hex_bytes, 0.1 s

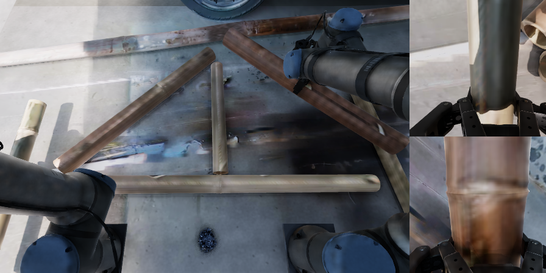R 393 724 520, 0 100 1, 67 -1 74, 75. L -646 729 119, 0 100 0, 100 0 0, 50. Camera 848, 0 92 38, 100 0 0

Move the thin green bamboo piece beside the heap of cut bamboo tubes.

8217A08C58087FD8299A18027F67C5800800800E36
